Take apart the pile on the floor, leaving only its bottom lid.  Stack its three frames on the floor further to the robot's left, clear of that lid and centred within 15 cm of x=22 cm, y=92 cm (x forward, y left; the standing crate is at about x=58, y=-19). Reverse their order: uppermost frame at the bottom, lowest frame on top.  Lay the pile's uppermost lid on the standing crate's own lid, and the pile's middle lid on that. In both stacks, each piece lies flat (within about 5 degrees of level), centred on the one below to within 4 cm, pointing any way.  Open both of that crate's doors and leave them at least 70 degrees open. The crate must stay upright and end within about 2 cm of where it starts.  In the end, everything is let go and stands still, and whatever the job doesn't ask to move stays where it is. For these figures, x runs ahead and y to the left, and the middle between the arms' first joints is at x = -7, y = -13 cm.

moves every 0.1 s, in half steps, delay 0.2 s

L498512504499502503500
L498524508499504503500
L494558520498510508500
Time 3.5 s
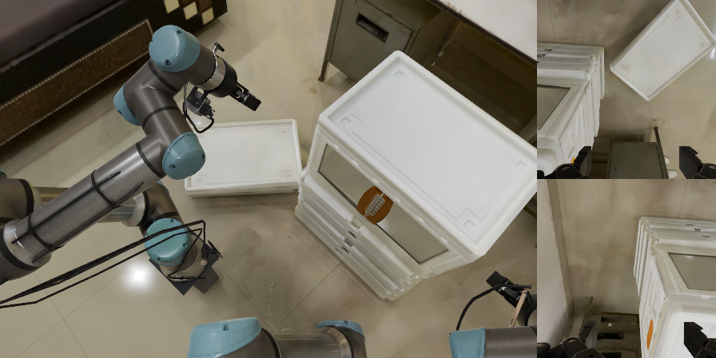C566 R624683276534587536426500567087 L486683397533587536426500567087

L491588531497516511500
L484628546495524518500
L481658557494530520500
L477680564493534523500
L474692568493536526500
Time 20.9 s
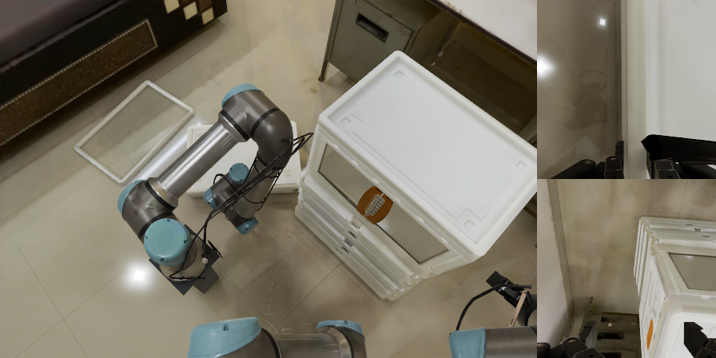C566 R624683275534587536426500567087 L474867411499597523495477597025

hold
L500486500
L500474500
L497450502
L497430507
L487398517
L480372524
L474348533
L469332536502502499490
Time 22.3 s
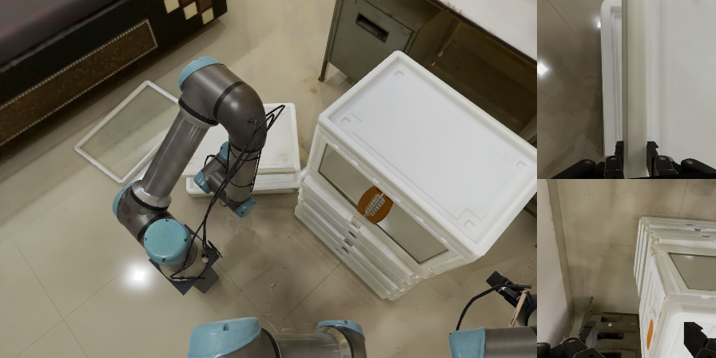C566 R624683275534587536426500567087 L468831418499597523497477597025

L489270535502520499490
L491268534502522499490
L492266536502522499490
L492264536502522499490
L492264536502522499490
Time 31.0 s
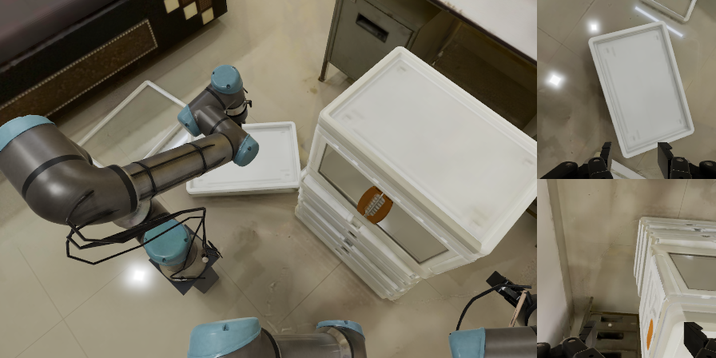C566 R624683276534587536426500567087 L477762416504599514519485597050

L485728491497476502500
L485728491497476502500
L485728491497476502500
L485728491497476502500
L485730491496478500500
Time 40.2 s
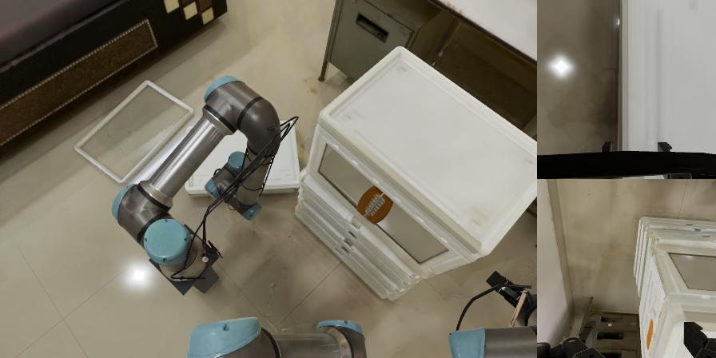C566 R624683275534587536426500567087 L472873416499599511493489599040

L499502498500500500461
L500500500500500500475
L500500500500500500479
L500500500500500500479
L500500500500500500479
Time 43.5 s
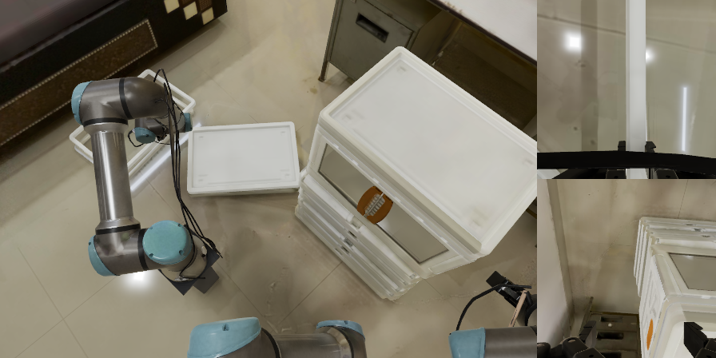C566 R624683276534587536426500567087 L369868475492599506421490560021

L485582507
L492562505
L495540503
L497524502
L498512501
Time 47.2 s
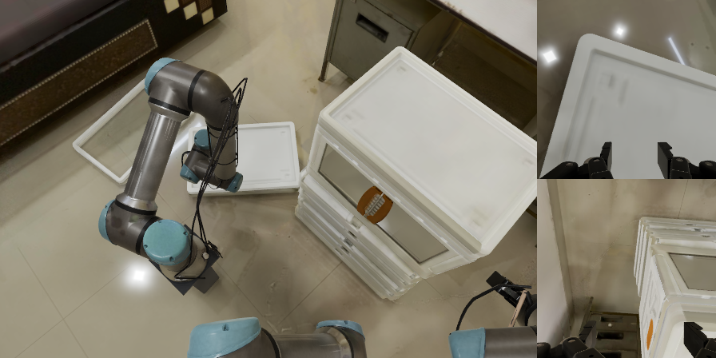C566 R624683276534587536426500567087 L446856432495598519472480594050

L655540405504536502500
L626564423504530502500
L583572448503520501500
L550570466501512502500
L527552483500506500500
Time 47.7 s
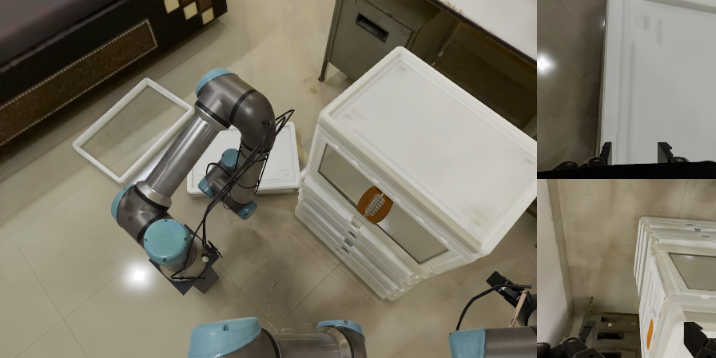C566 R624683276534587536426500567087 L470861418498598522491478597050

L512534490
L507520496
L503510498
L502506499
L502504499
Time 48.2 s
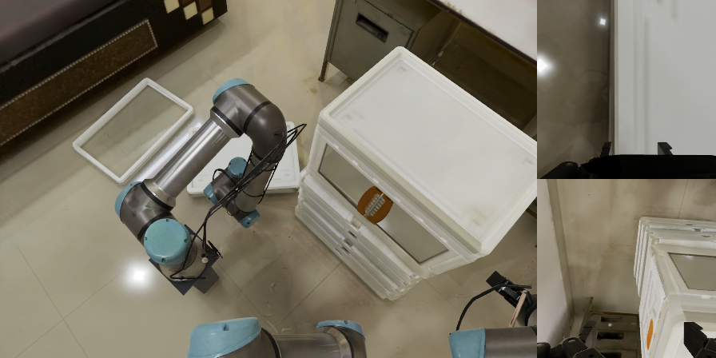C566 R624683276534587536426500567087 L473867416499597522493478597050

hold
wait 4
L500508500
L500516500
L499532498
L499546498
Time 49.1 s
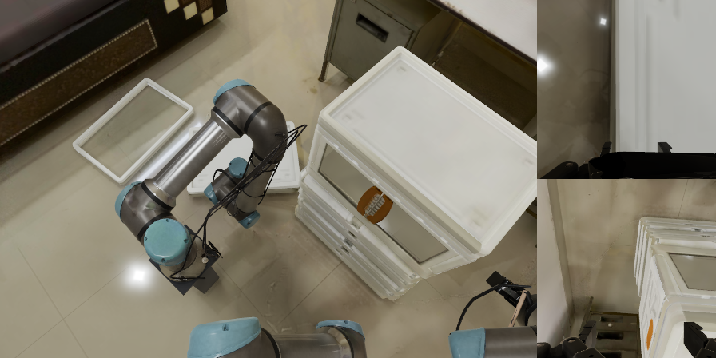C566 R624683276534587536426500567087 L473868416499598522493478597050

L499550498
L498548501
L498540501
L498532501
L498522501
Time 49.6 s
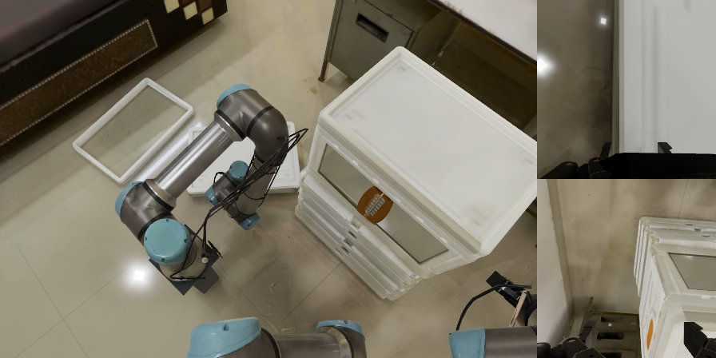C566 R624683276534587536426500567087 L473874416499598522493478597050

L498514501
L500508500501502502489
L500504500501502502489
L500502500501502502460
L500500500500500500460
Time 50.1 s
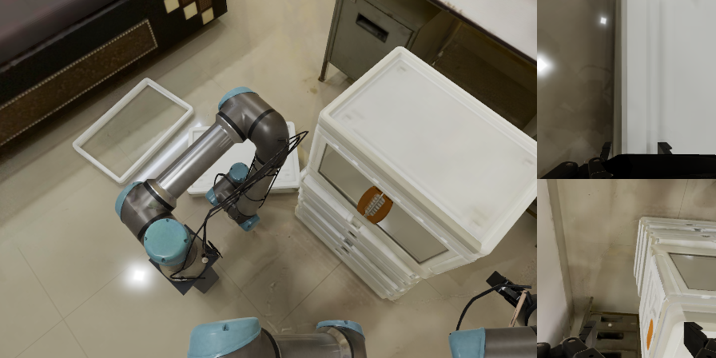C566 R624683276534587536426500567087 L473877416498597522493478597050

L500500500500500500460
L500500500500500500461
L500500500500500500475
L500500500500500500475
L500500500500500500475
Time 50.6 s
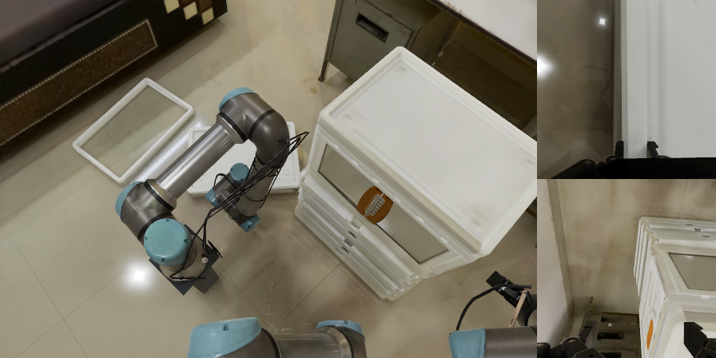C566 R624683276534587536426500567087 L473877416498597522494477597025

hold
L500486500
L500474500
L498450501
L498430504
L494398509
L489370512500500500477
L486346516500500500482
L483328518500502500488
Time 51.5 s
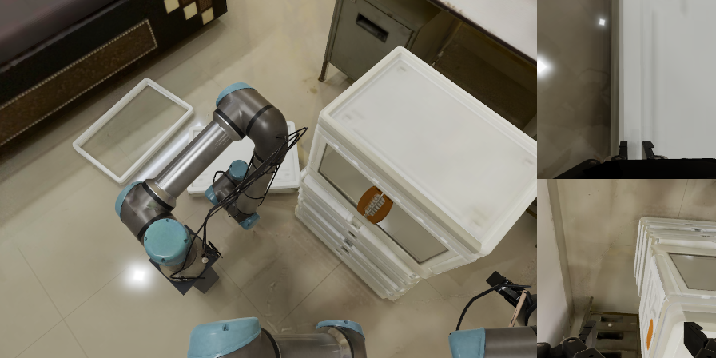C566 R624683276534587536426500567087 L473868417498597523494477597012

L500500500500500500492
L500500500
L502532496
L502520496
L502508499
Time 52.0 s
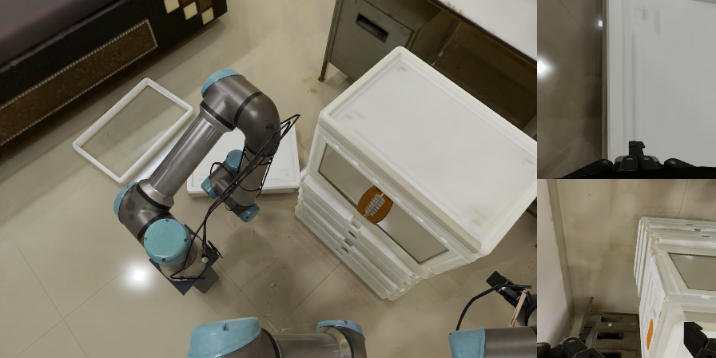C566 R624683276534587536426500567087 L472857418498597523494477597000

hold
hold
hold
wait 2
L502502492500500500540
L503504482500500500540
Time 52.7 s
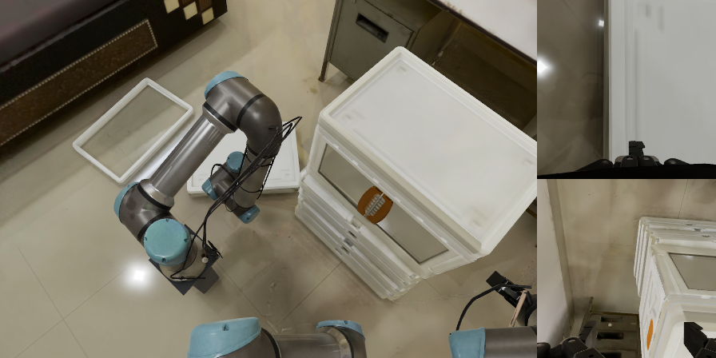C566 R624683276534587536426500567087 L472858418498597523494477597000

L506526475500500500540
L504546469499500498540
L504552476499500498536
L504552483499500498521
L503538489500500500510
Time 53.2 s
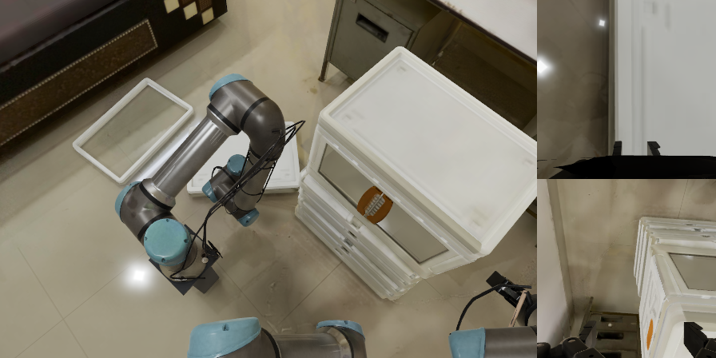C566 R624683276534587536426500567087 L473862415498597523494477597040

L501524494500500500510
L501514497
L502506499
hold
hold
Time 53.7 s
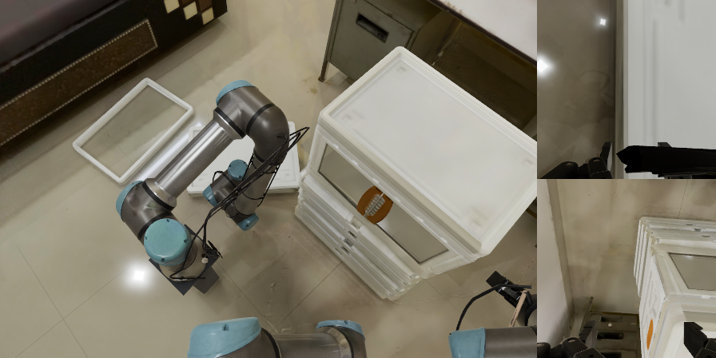C566 R624683276534587536426500567087 L473866414499597522494478597050

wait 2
L499508506
L497516511
L498534515
L497550518
L499556513
L498556508
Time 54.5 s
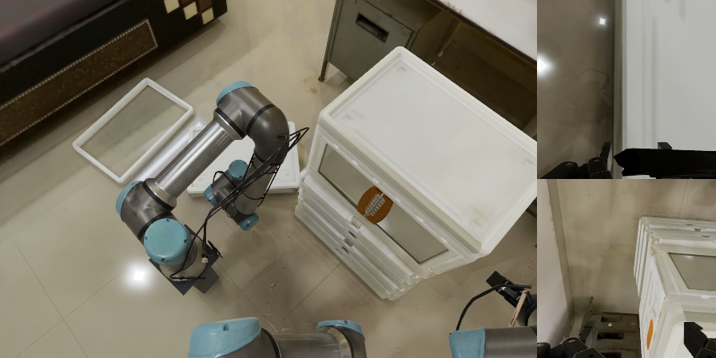C566 R624683276534587536426500567087 L473869415499597523494477597050

L498546504
L499538503
L498526501
L498516501
L498510501500500500489
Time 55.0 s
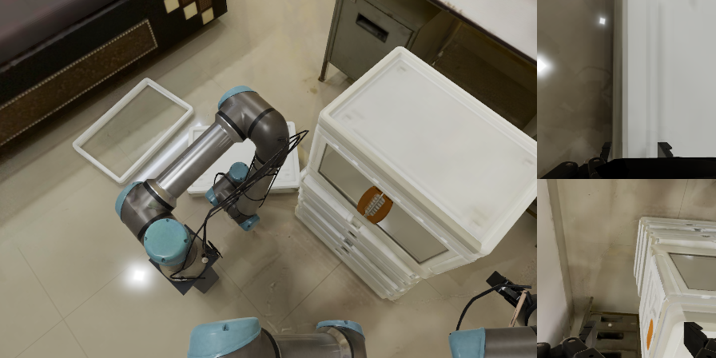C566 R624683276534587536426500567087 L473876416499597522494477597050

L500504500500500500489
L500502500500500500460
L500502500500500500460
L500500500500500500460
L500500500500500500461
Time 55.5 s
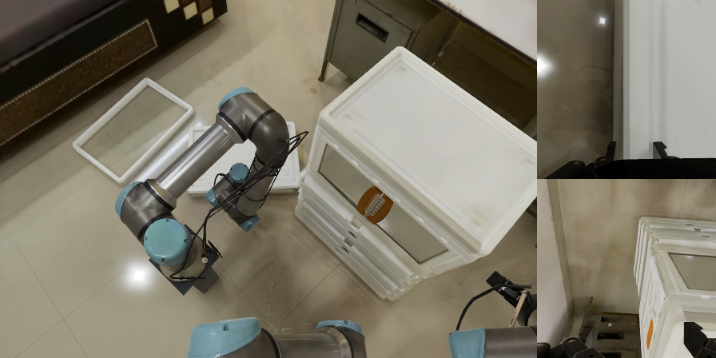C566 R624683276534587536426500567087 L473877416499597523494477597039

L500500500500500500475
L500500500500500500475
L500500500500500500475
hold
L500488500
L500474500
L498452501
L498430504
L494396509
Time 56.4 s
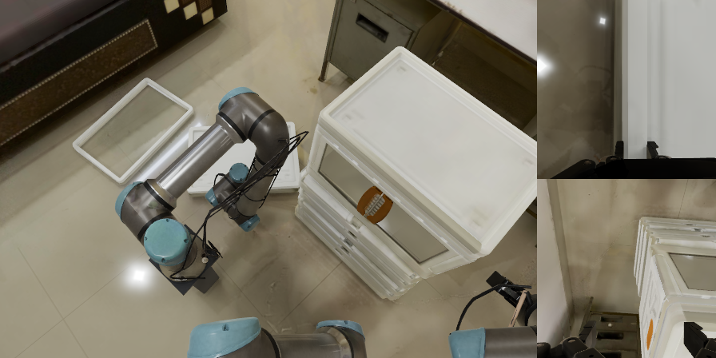C566 R624683276534587536426500567087 L473876416499597522494478597025

L490370514
L487344517
L484326520500502500490
L483310522500506500490
L484300524500508500490
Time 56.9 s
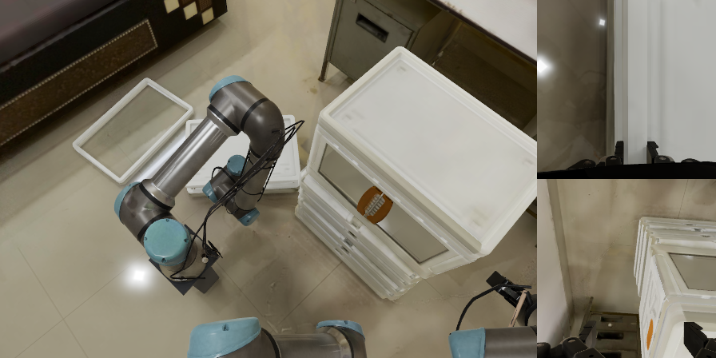C566 R624683276534587536426500567087 L472858418499597522494478597025

L485288526502512499490
L485280526502516499490
L487274527502518499490
L487270527502520499490
L487268527500520500490
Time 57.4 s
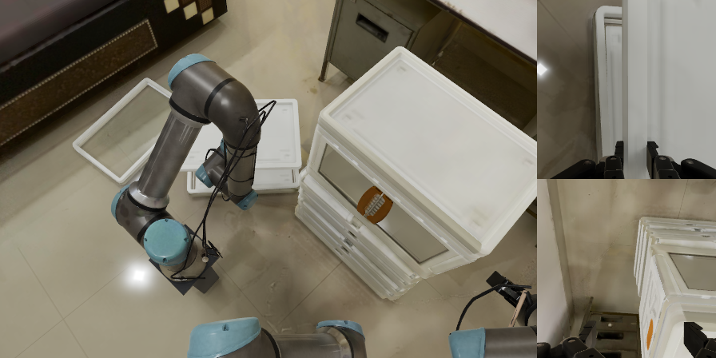C566 R624683276534587536426500567087 L470827422500597522500478597025

L487266527500520500490
L485266526501520502490
L489264528503520501490
L488264526503520501490
L489264528502520499490
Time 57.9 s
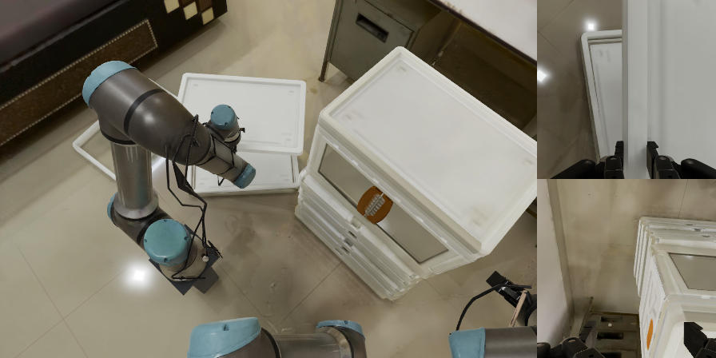C566 R624683276534587536426500567087 L468793426502597522510478597025

L488264529502520499490
L488262529502522499490
L487262527502522499490
L488262526502522499490
L488262526502520499490
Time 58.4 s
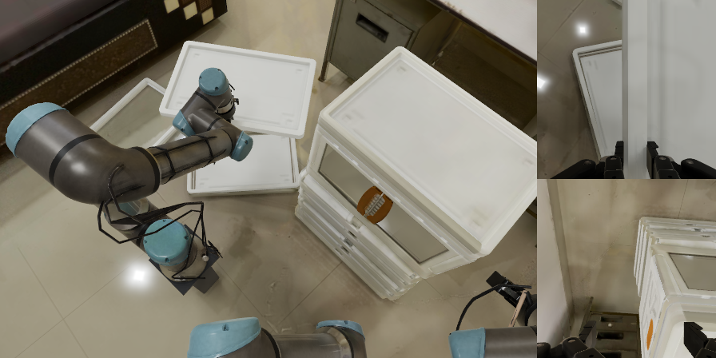C566 R624683276534587536426500567087 L467758431504597522520477595025

L488262526502520499490
L488262526502520499490
L488262526503520501490
L495262522503522501490
L500262519501522502490
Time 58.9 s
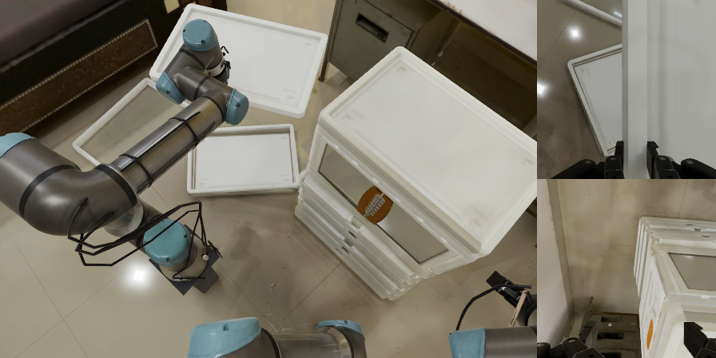C566 R624683276534587536426500567087 L466724435507597522531477592025

L526272496500524500490
L549280476500524500490
L587318443500526500490
L618350416502526499490
L642398392502524499490
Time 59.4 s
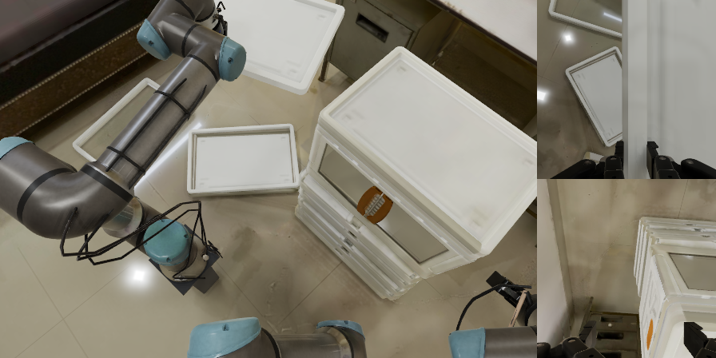C566 R624683276534587536426500567087 L469690435509597521542477588025

L656432376502520499490
L664462366502518499490
L668480361502518499490
L671490359502516499490
L670498357502516499490
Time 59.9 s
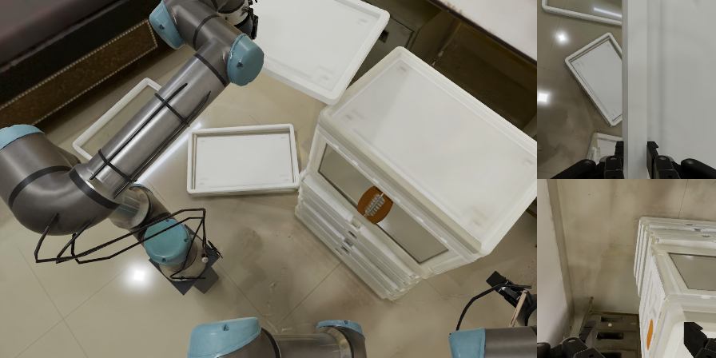C566 R624683276534587536426500567087 L492677419512597520551477582025

L672502356501516502490
L672504356501516502490
L672504356501516502490
L675502357502516499490
L673502355502516499490
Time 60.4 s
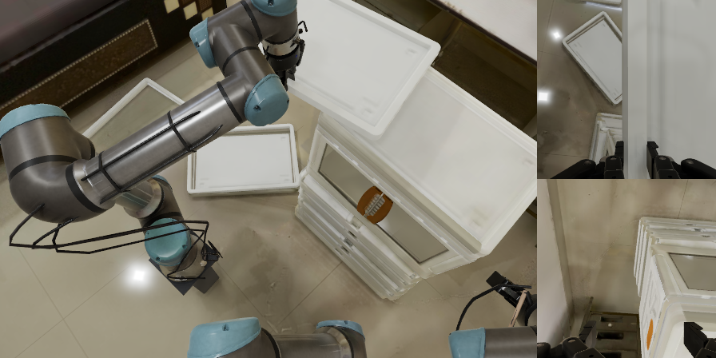C566 R624683276534587536426500567087 L518678397513597520559477578025

L673502355502516499490
L673504355502516499490
L675504357500516500490
L675504357500516500490
L675506357500516500490
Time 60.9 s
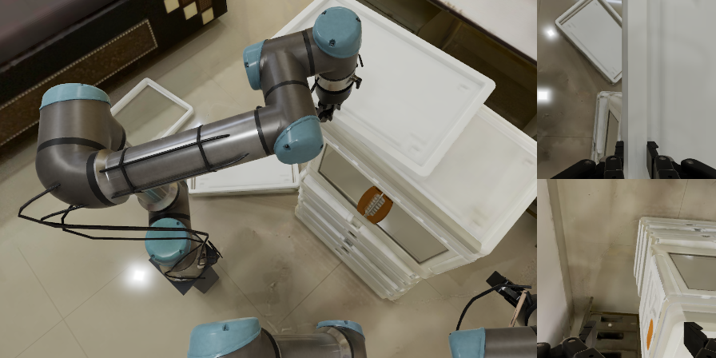C566 R624683276534587536426500567087 L544679376515597519565476572025

L663516362502514499490
L651524369502512499490
L630544383502510499490
L610562397502506499490
L578570425
